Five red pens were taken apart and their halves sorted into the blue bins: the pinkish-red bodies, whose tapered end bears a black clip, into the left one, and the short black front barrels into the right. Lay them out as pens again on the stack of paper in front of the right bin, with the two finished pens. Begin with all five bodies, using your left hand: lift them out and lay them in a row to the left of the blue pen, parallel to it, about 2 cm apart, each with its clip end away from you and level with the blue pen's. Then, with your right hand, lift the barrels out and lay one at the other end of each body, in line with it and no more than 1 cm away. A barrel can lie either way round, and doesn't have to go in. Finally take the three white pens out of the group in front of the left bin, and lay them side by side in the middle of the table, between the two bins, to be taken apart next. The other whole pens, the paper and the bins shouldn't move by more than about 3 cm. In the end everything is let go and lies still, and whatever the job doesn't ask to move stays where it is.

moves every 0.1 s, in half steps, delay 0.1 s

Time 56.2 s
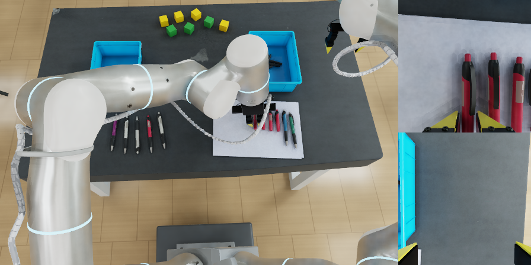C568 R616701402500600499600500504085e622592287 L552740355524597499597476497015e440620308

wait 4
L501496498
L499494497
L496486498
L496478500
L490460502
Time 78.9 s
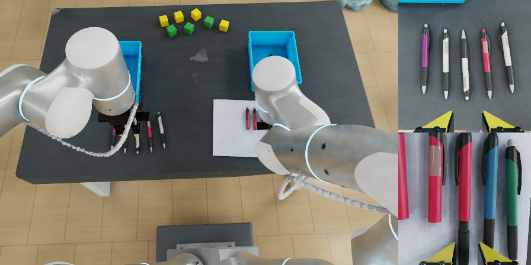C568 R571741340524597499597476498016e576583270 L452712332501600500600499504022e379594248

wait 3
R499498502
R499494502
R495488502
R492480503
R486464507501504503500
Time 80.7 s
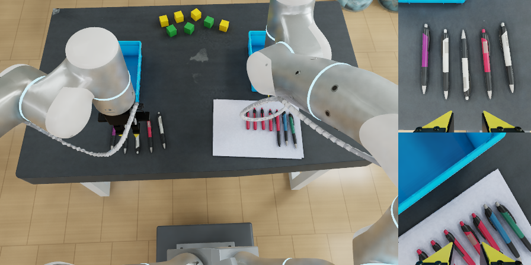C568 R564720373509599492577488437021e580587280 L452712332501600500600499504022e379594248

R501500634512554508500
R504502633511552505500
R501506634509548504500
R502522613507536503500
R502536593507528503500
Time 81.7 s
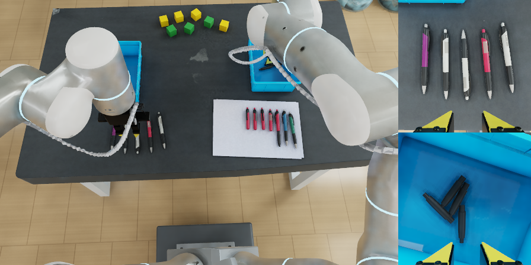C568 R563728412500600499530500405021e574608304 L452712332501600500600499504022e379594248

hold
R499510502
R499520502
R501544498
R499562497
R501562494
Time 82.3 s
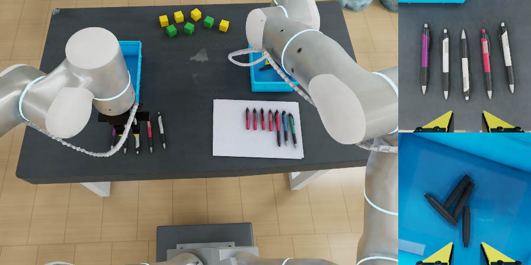C568 R563732413499600501530501405021e573609306 L452712332501600500600499504022e379594248

R501552494
R502534496
R499524497
R499514497
R498510499
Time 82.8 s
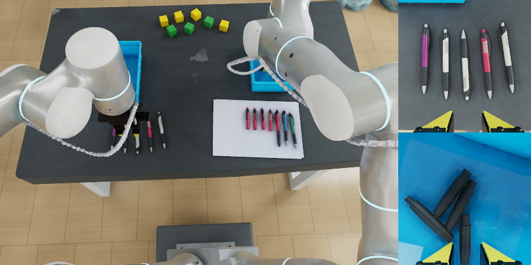C568 R563742413500600500530500405021e572613309 L452712332501600500600499504022e379594248

R500506500500500500478
R500504500500500500478
R500500500500500500491
R500500500500500500491
R500500500500498500491
hold
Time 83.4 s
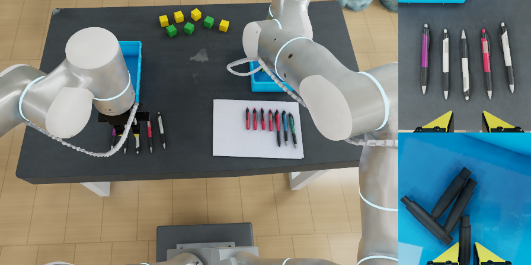C568 R563743412500600500530500405009e571614309 L452712332501600500600499504022e379594248

R500496500
R500490500
R500472500
R499456502
R499428502
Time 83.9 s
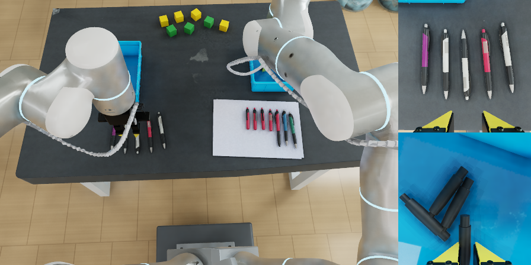C568 R563739412500600499530499405009e572611307 L452712332501600500600499504022e379594248

R500406500
R497406472502494501491
R496416446502488501491
R494448401496472498491
R492470376493458497491
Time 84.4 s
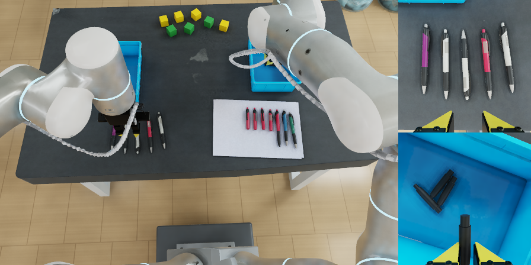C568 R563722402501600499540499408009e575600296 L452712332501600500600499504022e379594248

R491490364489450495491
R493502365490446493491
R491506369491442491491
R490508366489440491491
R489510368492440490491
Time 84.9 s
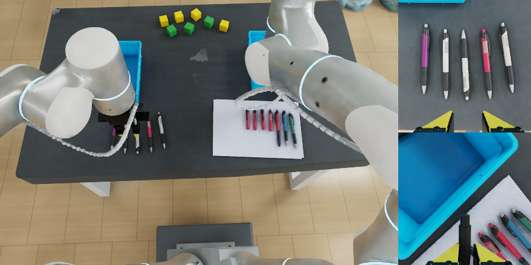C568 R562721375508599494575490435009e578588281 L452712332501600500600499504022e379594248

R490512371492442490491
R495524366492444488491e517468433
R497532369494444489491e514472436
R506552384495452491491
R515564408497464492491
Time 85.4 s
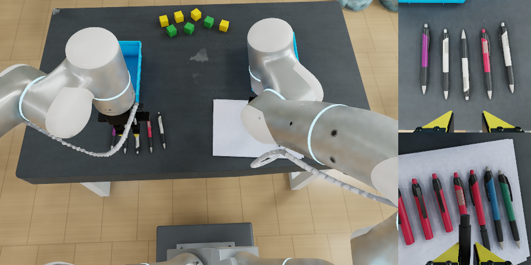C568 R560727345520598498596480483009e579581267 L452712332501600500600499504022e379594248

R524564443495476491491
R525558469494484493491
R519544493497492497491
R516534498
R509520500
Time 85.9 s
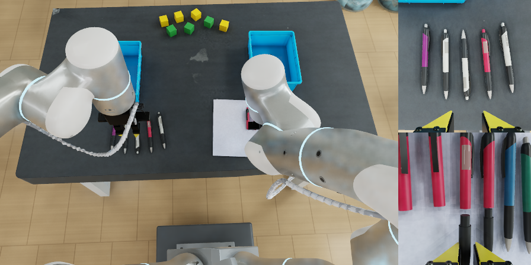C568 R564739339523597499597476495009e574583268 L452712332501600500600499504022e379594248

R504512500
R502506501e486504498
Re486502496
hold
R499496502
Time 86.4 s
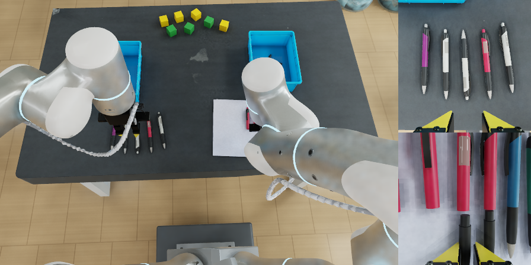C568 R565741338524597498597476495009e572584269 L452712332501600500600499504022e379594248

R499498502
hold
hold
hold
R500500500500500500514
R500500500500500500505
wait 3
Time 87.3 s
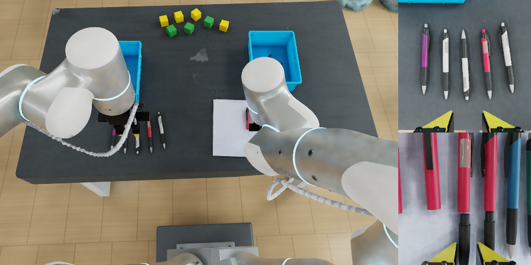C568 R565741339524597498597476495014e572584269 L452712332501600500600499504022e379594248

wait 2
R498496499
R497494501
R495486502
R495480502
R489460506
R482444510501502503500
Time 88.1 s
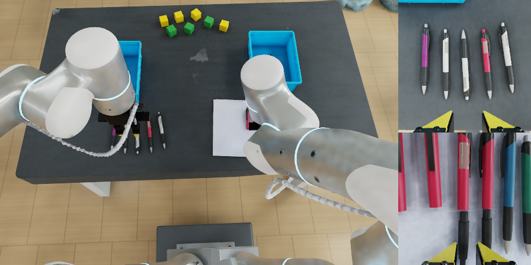C568 R565737338525597497597475495014e574583267 L452712332501600500600499504022e379594248

R478426545503506508500
R480416574503508508500
R488428615504514511508e528504530
R496446641505516513508
R511470652505518513505
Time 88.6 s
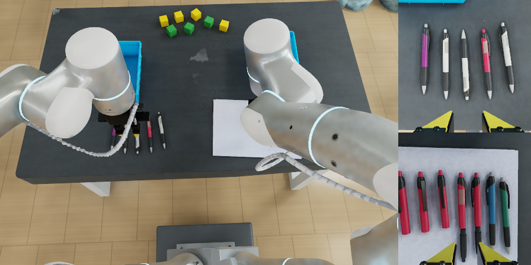C568 R561722353520598497597480490018e580581268 L452712332501600500600499504023e379594248

R519486653503520512500
R522498650503520512500
R521502652505520513500
R520504651503520512500
R521504652503518512500
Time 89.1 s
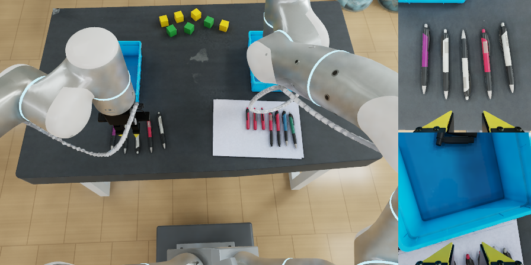C568 R565719388509600497596490474021e583592288 L452712332501600500600499504023e379594248

R520506656506516511500
R521508654505516509500
R516524630504512506500
R512538609506508507500
R505542562502504505500
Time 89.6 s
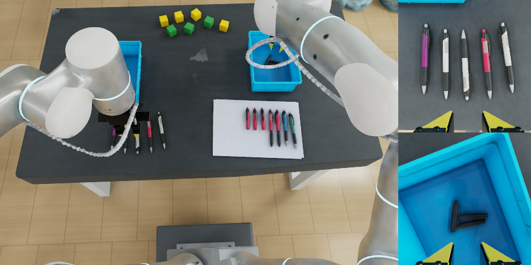C568 R570722423501600500593499462021e585610309 L452712332501600500600499504023e379594248

R503540528
R497524507
R496510500
hold
hold
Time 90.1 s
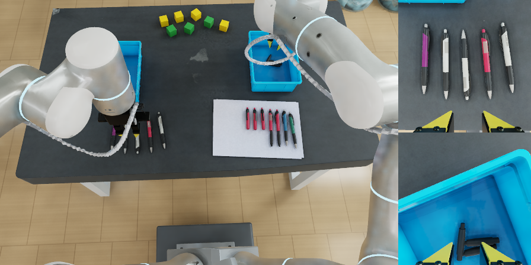C568 R571728426500600500592500461021e584617315 L452712332501600500600499504023e379594248

hold
R500512500500504500493
R499524502500506500493
R501548498498510499500
R503564497498514499500
R506558496498510499500
R507546494
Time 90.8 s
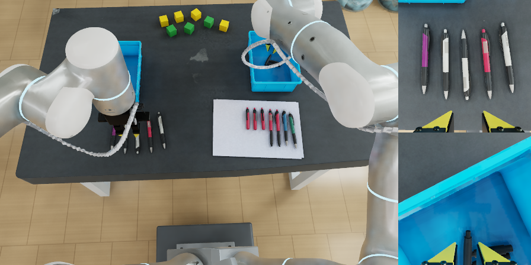C568 R570735427499600500589501455015e583620316 L452712332501600500600499504023e379594248

R505530498
R503522497
R503518499
R503514499
R503512499
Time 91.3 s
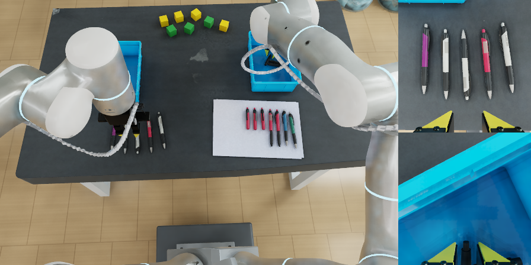C568 R570741427500600500589500454015e582623318 L452712332501600500600499504023e379594248

R501510498
R501506498
R501506498
R501504498500500500485
R501504498500500500485
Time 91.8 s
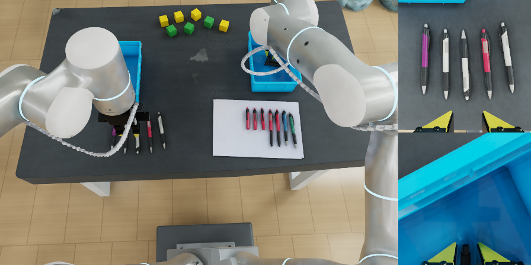C568 R571742427500600500589500454012e582624318 L452712332501600500600499504023e379594248

R501504498500500500492
R502504496498502499492
R502504496498500499492
hold
hold
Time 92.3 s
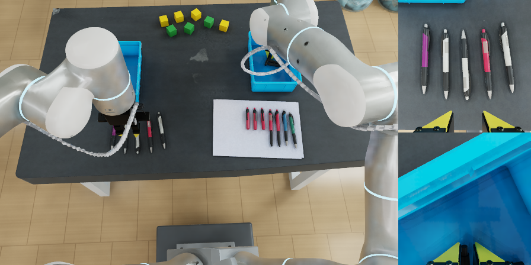C568 R571742427500600500589500454008e582623318 L452712332501600500600499504023e379594248

hold
R501496498
R500490500
R501472498
R500452500
R494420489503496497492
R490400474504492495492
R478404431506486492492
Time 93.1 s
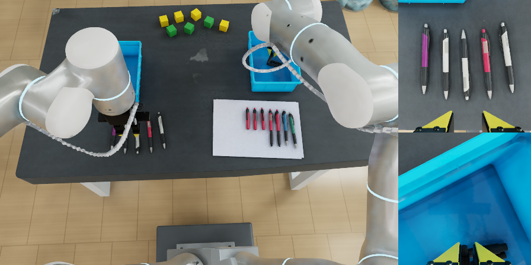C568 R571732423502600499590498456008e582615312 L452712332501600500600499504023e379594248

R473416400507482490492
R469446363503476488492
R468466352504474486492
R470486342503476484492
R471496340503474484492
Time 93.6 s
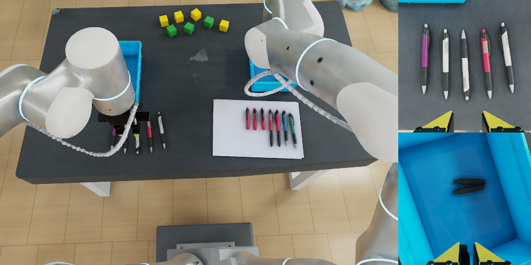C568 R564720399510599506595492471008e579595292 L452712332501600500600499504023e379594248

R472502343505474485492
R474504343507474485492
R478514345507476485492
R479522346507476485492
R493546370504480486492e457488419
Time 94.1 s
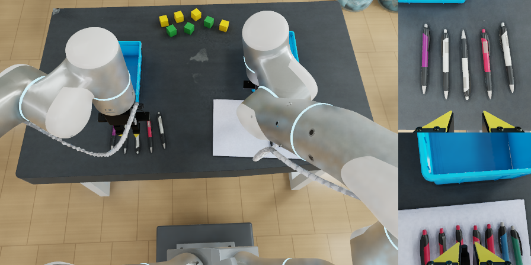C568 R556722364519597516598483490008e570584267 L452712332501600500600499504023e379594248

R502566393503484488492e448506450
R515572437501488492492
R521568468500492491492
R519550491500498496492
R516536498
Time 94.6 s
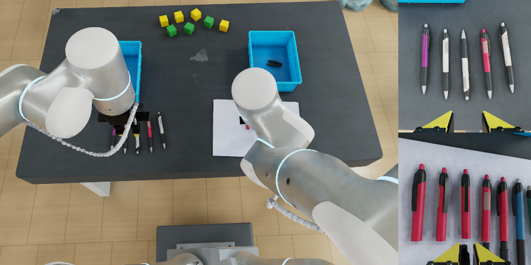C568 R557736348522595522597477499008e559585259 L452712332501600500600499504023e379594248

R508520501
R504512502e479512504
R499504502e484508497
R496500505
R495498502
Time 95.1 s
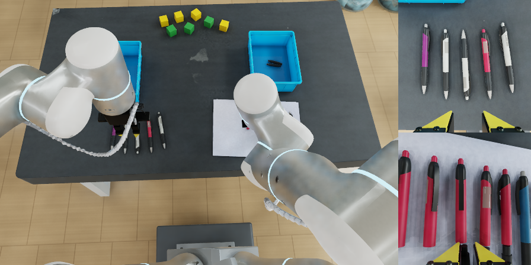C568 R559740348523595521597477499008e555588261 L452712332501600500600499504023e379594248

R495498502
R495498502
R495498502
R495498502
R497498501
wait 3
R500500500500500500514
R500500500500500500505
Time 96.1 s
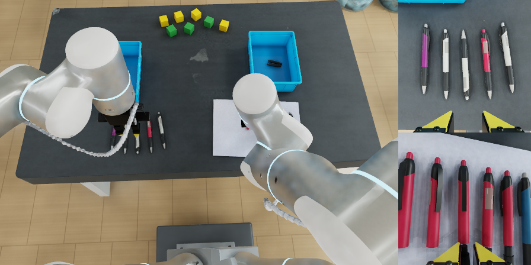C568 R559740348523595521597477500010e554588261 L452712332501600500600499504023e379594248

hold
hold
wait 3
R500496500
R498494499
R496486498
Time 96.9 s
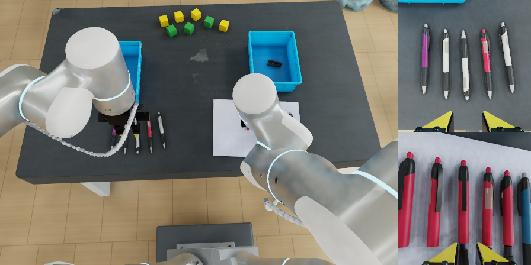C568 R559740348523595521597477500013e555588260 L452712332501600500600499504023e379594248

R495482498
R491464500500494500500
R488448503499490502500e525476463
R491438540498478505500e547474488
R498436573497468507500
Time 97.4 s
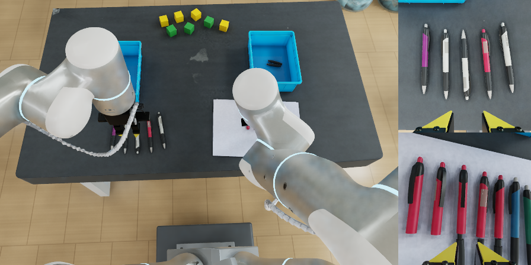C568 R557732348522595521597476508013e560585258 L452712332501600500600499504023e379594248

R514450605493460510509
R526466617491452511509
R532476620489450510505
R533480616487448509500
R528480618485446509500
